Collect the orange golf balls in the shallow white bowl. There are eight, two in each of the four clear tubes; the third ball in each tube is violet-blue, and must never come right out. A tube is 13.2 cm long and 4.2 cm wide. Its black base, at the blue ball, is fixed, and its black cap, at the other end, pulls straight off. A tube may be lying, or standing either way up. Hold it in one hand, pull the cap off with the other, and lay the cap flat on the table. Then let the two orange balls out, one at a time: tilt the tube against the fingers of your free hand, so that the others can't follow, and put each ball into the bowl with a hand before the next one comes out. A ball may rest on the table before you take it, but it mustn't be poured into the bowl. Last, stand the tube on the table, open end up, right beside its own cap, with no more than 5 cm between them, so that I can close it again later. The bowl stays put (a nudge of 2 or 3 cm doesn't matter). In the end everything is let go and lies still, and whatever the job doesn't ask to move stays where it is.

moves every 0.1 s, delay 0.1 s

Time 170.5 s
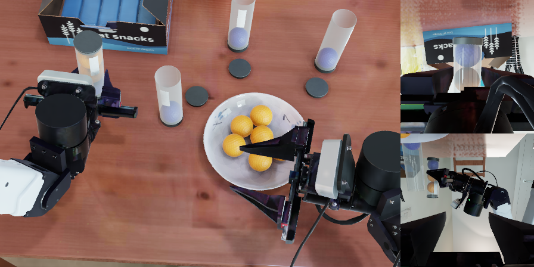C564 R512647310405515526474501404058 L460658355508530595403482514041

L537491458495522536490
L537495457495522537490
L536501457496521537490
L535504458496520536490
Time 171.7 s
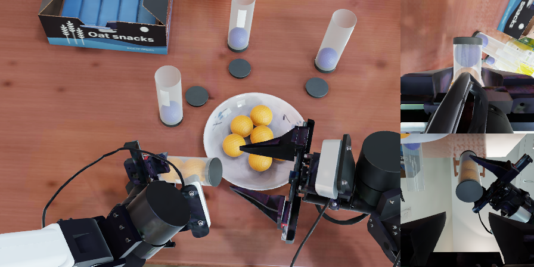C564 R512647310405515526474501404058 L488665318522557579476425561041

L502492503502498497490
L502493503502498497490
L502493502502498497490
L502493502502498497490
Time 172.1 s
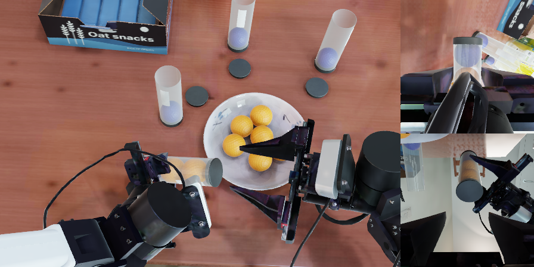C564 R512647310405515526474501404058 L488665319521557580475424561041

L502494502502499498490
L501495502
L501497501
L501498501
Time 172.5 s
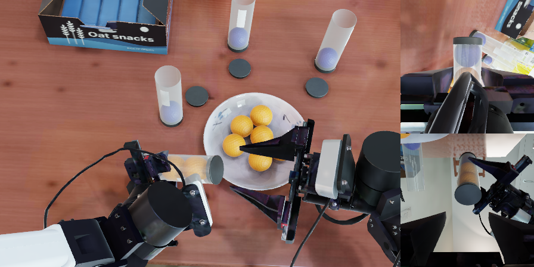C564 R512647310405515526474501404058 L489664319521555580474424559041

hold
hold
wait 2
R495503501
R490506503500499501500
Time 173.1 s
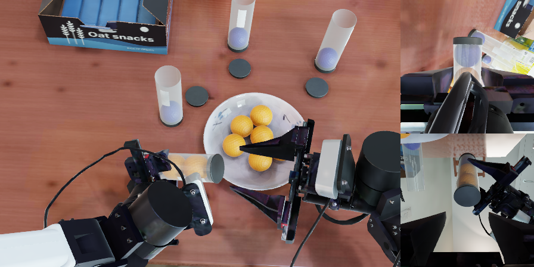C564 R512648310405515526474500403058 L489663319522555581473424559041

R486507504
R484507504
R487505504
R491504504
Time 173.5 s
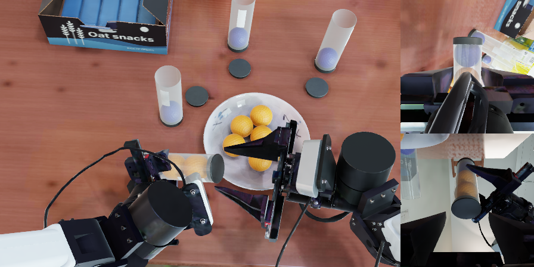C564 R507651312404514525475500403058 L489663319522555581473424559041

R496502502501500501460
R498501501500500501460
R499499500500500501460
R500499500500500500460
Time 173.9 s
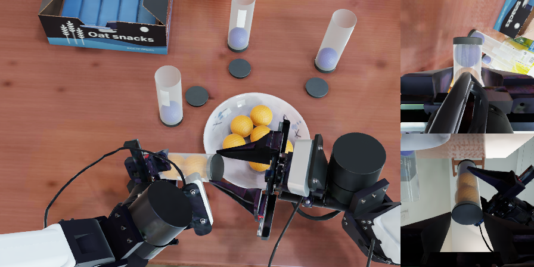C564 R505652312404513525475500403044 L489663319521555581473424559041

R503498499500500500460
R506497498
R512494497
R518492496 L497502499
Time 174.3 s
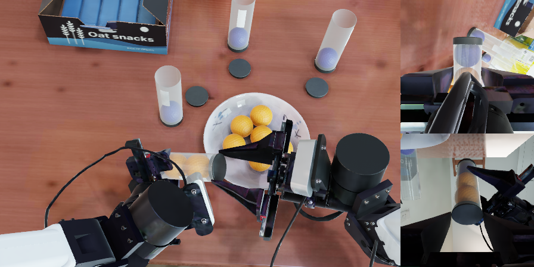C564 R507650312404513525474500403044 L491663319524554580473424559041

R521494494499500496490 L493503500
R522497495498501493490 L488504502500496504490
R519506493495502488490 L495502501
R518512491493503484490 L502499500
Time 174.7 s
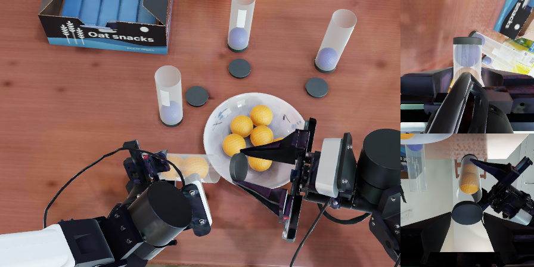C564 R514648310406520527472500404044 L488664319520555581474423559041

R521519490490505478490 L502498500500500500490
R524524490488507474490 L502497500501500501490
R528533487486509467490 L499495500501500506490
R530539484484510463490 L496494500502500510490
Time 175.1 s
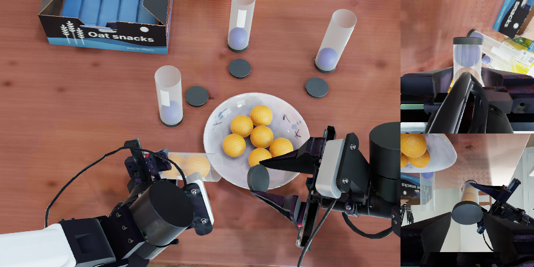C564 R521653308416546530465497406044 L489663319520555581474423558041

R530542483483510461490 L494492500503500515490
R529542484484510462490 L494490500503501517490
R524539488486509467490 L493489500503500518490
R520536491488509472490 L493490500503500519490
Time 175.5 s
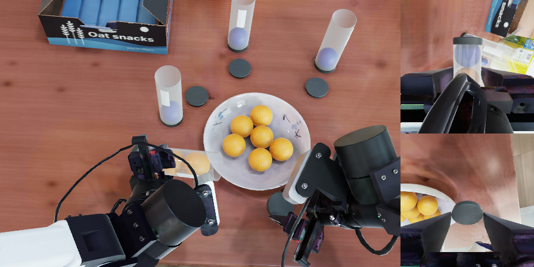C564 R530667302451584524453498412044 L488659320512554583486418555041

R513532494493506482490 L494492500503500518490
R507529497497504491490 L494492500503500516490
R502519500500502498490 L495495499502500511490
R499510502 L496496499502500508490
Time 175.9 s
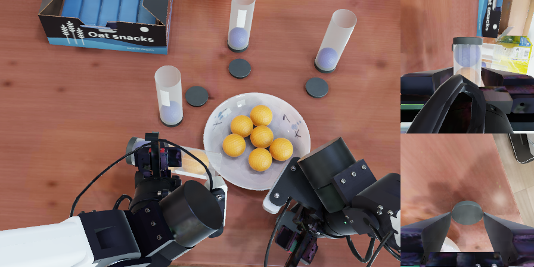C564 R535680299472594518447500415044 L486655320502551586502414551041

R499503502 L498499500501500505490
L498499500500500503490
R500500501500500500516
R500500500499500500516
